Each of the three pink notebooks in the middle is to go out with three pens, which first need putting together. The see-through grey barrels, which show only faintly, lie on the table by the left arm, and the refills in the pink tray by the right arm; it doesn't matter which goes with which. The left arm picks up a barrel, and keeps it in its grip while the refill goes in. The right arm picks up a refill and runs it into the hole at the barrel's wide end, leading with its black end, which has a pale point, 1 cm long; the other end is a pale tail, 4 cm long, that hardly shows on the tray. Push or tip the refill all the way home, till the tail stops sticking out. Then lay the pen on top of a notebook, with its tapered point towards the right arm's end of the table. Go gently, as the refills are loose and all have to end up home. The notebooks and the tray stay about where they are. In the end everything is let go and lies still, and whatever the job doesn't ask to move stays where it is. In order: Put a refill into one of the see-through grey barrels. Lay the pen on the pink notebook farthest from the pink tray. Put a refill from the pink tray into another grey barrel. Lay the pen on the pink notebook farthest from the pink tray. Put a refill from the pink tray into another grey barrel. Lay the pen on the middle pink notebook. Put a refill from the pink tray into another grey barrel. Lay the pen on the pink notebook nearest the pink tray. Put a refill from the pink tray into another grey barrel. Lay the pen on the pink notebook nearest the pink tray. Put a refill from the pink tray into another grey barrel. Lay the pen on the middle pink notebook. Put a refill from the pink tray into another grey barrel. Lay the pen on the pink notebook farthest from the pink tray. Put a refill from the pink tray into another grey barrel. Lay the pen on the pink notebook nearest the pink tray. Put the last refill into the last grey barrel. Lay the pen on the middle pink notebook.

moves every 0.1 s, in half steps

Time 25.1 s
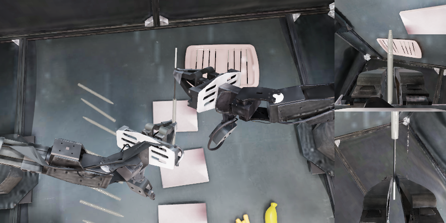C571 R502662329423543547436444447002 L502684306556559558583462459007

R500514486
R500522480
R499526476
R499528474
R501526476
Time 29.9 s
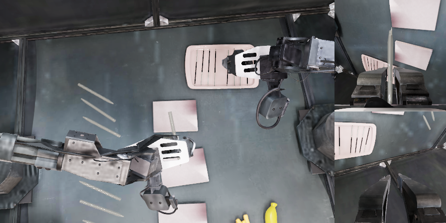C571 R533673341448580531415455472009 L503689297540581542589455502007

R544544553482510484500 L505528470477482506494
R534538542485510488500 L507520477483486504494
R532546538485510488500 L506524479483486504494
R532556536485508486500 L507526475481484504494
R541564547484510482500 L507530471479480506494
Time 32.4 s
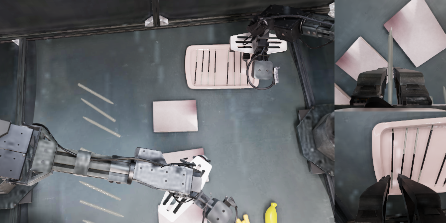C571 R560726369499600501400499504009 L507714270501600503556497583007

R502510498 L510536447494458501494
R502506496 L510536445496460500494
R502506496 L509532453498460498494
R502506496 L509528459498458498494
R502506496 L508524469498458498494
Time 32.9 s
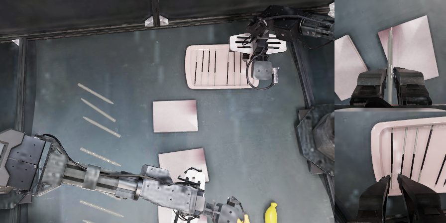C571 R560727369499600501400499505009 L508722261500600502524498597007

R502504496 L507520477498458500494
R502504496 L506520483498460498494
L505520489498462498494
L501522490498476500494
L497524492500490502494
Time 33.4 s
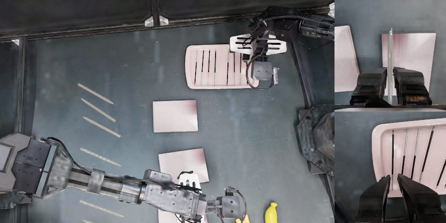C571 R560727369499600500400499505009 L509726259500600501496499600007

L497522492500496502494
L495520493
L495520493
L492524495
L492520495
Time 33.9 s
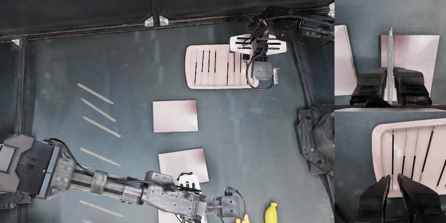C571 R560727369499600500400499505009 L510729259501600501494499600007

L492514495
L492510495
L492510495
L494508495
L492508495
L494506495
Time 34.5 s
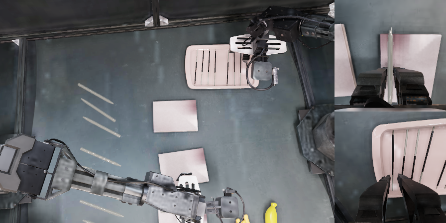C571 R560727369499600500400499505009 L509730259500600501495499600007

L496504496500500500514
L498502498498498500514
L500500500498498500510
hold
hold
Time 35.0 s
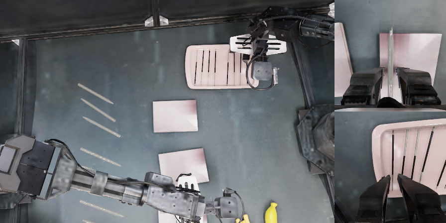C571 R560727369499600500400499505009 L509731259500600501494499600019

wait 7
R502504502 L500492498
R502508504 L500484498
R504518504500502500500 L500464498500502500500
R506526505 L500446500502504498500
R504530504 L502440498500518496500
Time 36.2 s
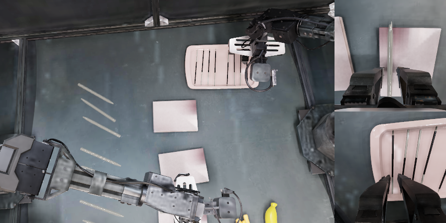C571 R560730369499600500400499505009 L507728258497600501495499600019

R504528504 L506442499499528494500
R504520502 L500456498499538494509
R504514502 L494468497499542494509
R502506502 L484478496501546494505
R504504502 L480482496500546496500
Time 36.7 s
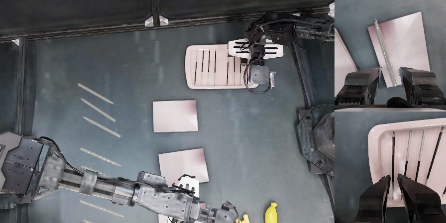C571 R560734369499600500400499506009 L504724257499600501526500597028

R504504500 L478484496500546496500
R504504500 L480484498500546496500
R504504500 L478486498500546496500
R504504500 L478486498500546498500
R504504500500502500491 L478486498500546498500
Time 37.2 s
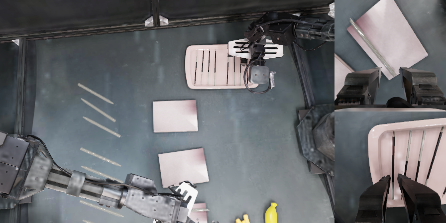C571 R560734369499600500400499506006 L499723256499600501558500581028

R502502502500502500491 L478488496500546498500
L478488498500546498500
L478488498500546498500
L478488498500546496500
L478490496500546496500
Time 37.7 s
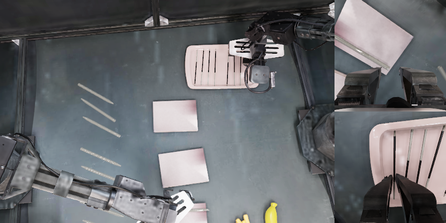C571 R560734370499600500400499506002 L493723255500600501583499555028

L476490495500546498500
L476490497500546498500
L476490497500546498500
L476492497500546498500
L478492496500546498500
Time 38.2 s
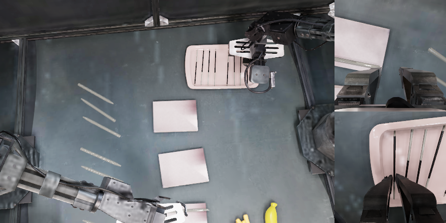C571 R560734370499600500400499506002 L488723254501600501597499522028

L476492495500546500500
L476494497500546500500
L476496495500546500500
L474496495500546500500
L474496495500546500500
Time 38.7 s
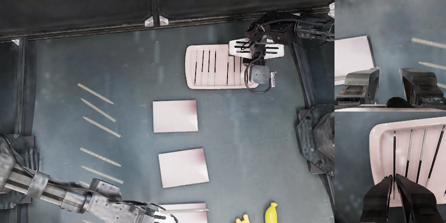C571 R560734370499600500400499506002 L482722252501600501599499486028

L474496495500546500500
L474496495500546500500
L474496497500546500500
L474498497500546500500
L474498497500546500500
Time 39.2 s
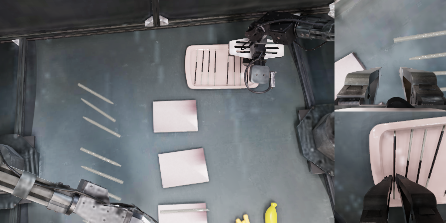C571 R560734370499600500400499506002 L477722251502600500588498452028

L472498497500546500500
L472498497502546502500
L474500497502544502500
L472502497502546502500
L472502497500546502500
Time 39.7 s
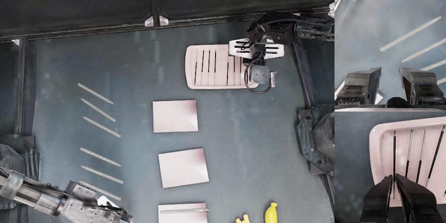C571 R560734370499600500400499506002 L471722250502600500565498424028

L472500497500546502500
L472502497502546502500
L472502497502546502500
L472502497502546502500
L472502499502544502500
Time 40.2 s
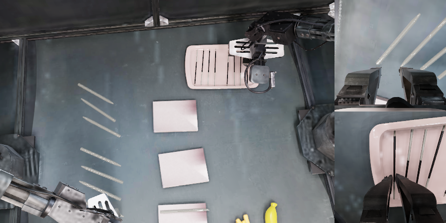C571 R560734370499600500400499506002 L466721248502600499534498406028

L472504499502546502500
L470506499502546502500
L472508497502546502500
L472514499502542502500
L476516501502536502500
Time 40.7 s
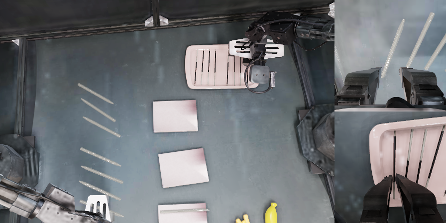C571 R560734370499600500400499506002 L460722247503600498500498400028

L480516502502530502500
L486512502502520502500
L488512503502520502500
L488514503504526502500
L486516502504530504500
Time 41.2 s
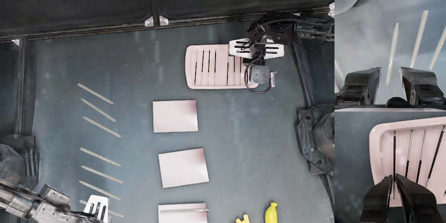C571 R560734370499600500400499506002 L458724246503600498481499402028

L486514502504526504500
L488514503502522504500
L491512505502514504500
L493510505502506502500
L495506506
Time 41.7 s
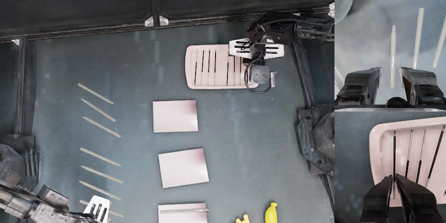C571 R560734370499600500400499506002 L457725246503600498470499405028

L495506506
L495506506
L495506506
L496506504
L498506504
L498506502
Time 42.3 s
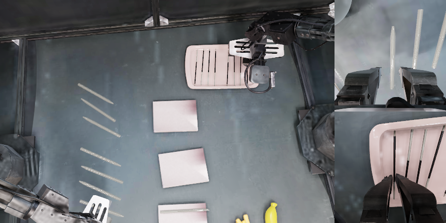C571 R560734370499600500400499506002 L457726246502600498470499405028

L498504502
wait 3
R500498500 L500504500
R498494502502500502498 L498510502
R493482505506500505498 L498520502
R489470509507500507498 L496528502
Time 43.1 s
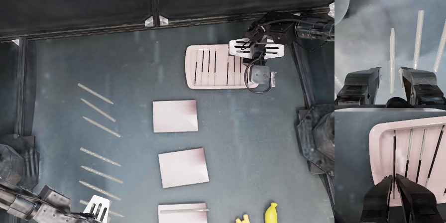C571 R560733370498600501400498506002 L456728247502600499469499405028

R485456512511500511498 L498530502
R483448512513498513498 L500532502
R473442505518494522498 L502524500
R466438496523490529498 L502516500
R455432485525486533498 L500508502
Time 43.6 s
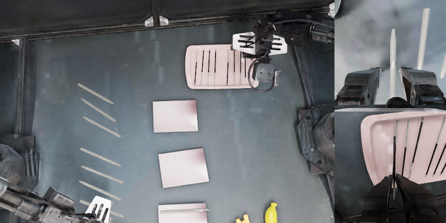C571 R556723371484598512401484503002 L456733247502600499469499405028

R447428474524482535498 L500504502
R458448479517486524498
R458448477518488522498
R455442473519488524498
R458446475518488522498
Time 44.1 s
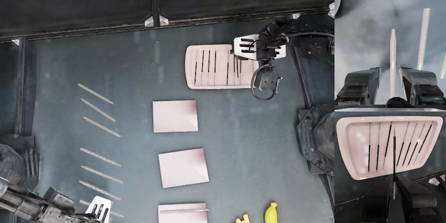C571 R547712366465591523406467489002 L456734247502600499469499405028

R458448475510492515498
R462450478507496509498
R460446477507496509498
R467456486505496507498
R471458491505498507498 L500502502500500500472
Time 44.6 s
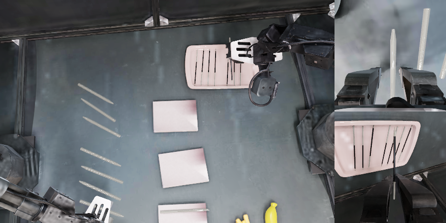C571 R542705362460588525408463485002 L456734247502600499469499405021

R473460493504500504498 L500502502500500500472
R471462491 L500502502500498500486
R475464493 L500502500500498500494
R476466495 L500502500500498500494
R478470496 L500502500500500500494
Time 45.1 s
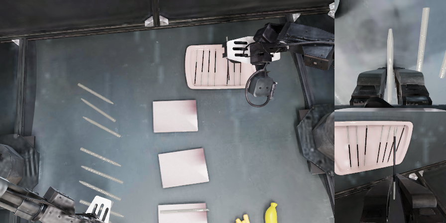C571 R539701360461588526408463485002 L456733247502600499469500405007

R478470496503498506498
R479470494
R479468494
R482472496
R484478498
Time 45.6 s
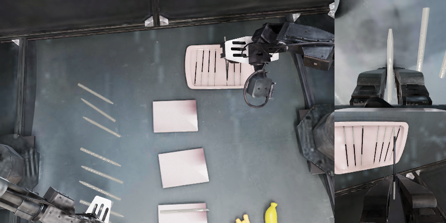C571 R537699359460588526408463485002 L456733247502600499469500405007

R486478500
R486480500
R486480500
R486480500
R490486501
R494490499
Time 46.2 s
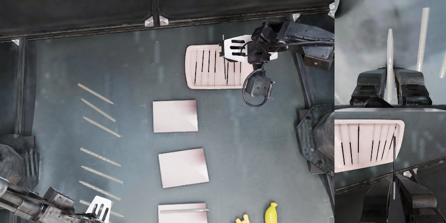C571 R536697359459587527409462484002 L456733247502600499469500405007

R498496500
hold
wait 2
R496496500504498504498 L502496498
R494494497507496509498 L502492498498498498494
R491488493516492518498 L507480495497498494494
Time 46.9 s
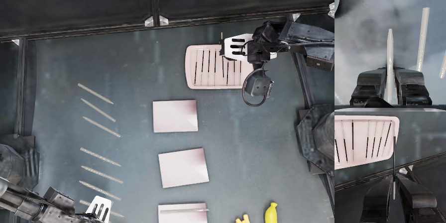C571 R534695359454584529411458481002 L456733247502600499469499405007

R489488489524488523498 L513466493495500491494
R484482484529486527498 L519456494496496485494
R480476482531486528498 L525448495496494483494
R476474479531486528498 L530450505504484478494
R476474479533484528498 L532452516511476477494
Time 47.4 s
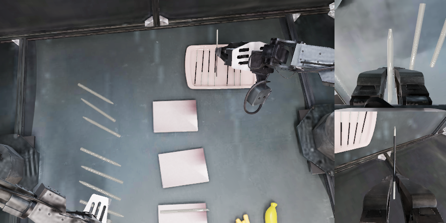C571 R529687357434563542425444464002 L459727248512599500477503403007

R482480484530486521498 L539452528515472473494
R486488484525486513498 L530464519510482481494
R489494489523488507498 L535460526512480479494
R491494489521490506498 L528468515508486485494
R486488484520492502498 L538460524510482481494
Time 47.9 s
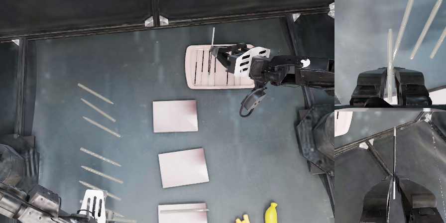C571 R525681354424546547435440453002 L463722254521597513495514401007

R480484480518492500498 L546452537513476475494
R478478479510494499498 L551446546513470469494
R476472483 L555442550514468465494
R473470487 L555442552514468465494
R473472485 L556440555514470463494
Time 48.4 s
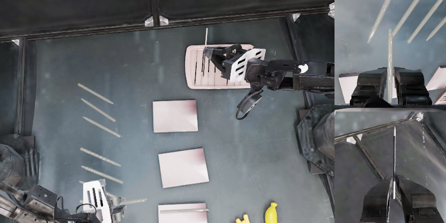C571 R520674350422542547438443447002 L471715265534589530522523405007

R472472483 L558440557512470461494
R472472483 L558440557512470461494
R473472485 L556440557510472461494
R473472485 L554440556511472459494
R472470485 L554442558511474459494
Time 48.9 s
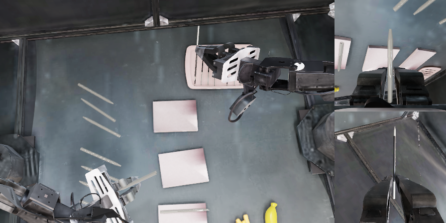C571 R514666346422542547437443447002 L480706277547575546549522416007

R472472483 L556442557511474457494
R472472483 L554444558505474458494
R472472483 L554444556500476460494
R472472485 L554444556492474463494
R472472483 L552444556484472466494
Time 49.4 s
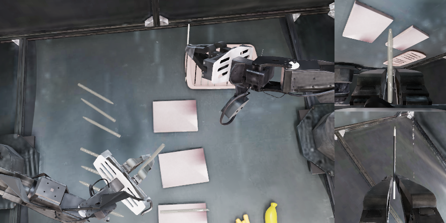C571 R509658342422542547437443448002 L489697289554562557569506428007

R472470485 L552444558477472467494
R472472483 L552444558475472467494
R481482490 L538456538485482476494
R485492488 L535458532487482476494
R487498489 L535458530485482476494
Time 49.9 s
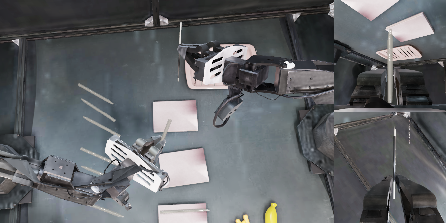C571 R504653339423543547437443448002 L496691299555561558579485441007

R487498487 L535458532483482476494
R491506487 L530460534483480476494
R494510485 L527464527484482478494
R495514487 L526466521486484478494
R495514491 L521470514490488483494
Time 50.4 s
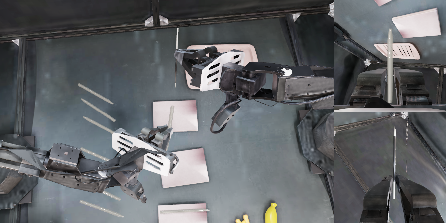C571 R503653336422542546437442448002 L500688304554561558583469454007

R497518492 L517472510493492487494
R499522492 L515474508495494489494
R499528490 L515476510495494487494
R501526492 L515476510497494490494
R501524494 L513474508499496490494
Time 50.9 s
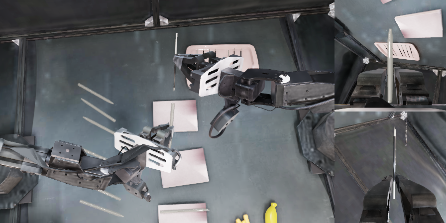C571 R503654334422542546438442448002 L501688305555561558584465458007

R501522494 L511476507499496492494
R500520496 L511476507499498492494
R500520498 L511476507499498492494
R502516502 L509476505499498492494
R502516502 L508480505499498494494
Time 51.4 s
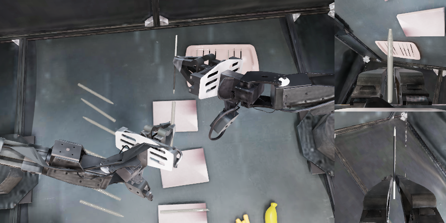C571 R502655333422542546438442447002 L502686305555560558583464458007

R502518500 L504484502
R502518500 L502488502
R500512502 L500494500
R500506500 L500494500
L500496500
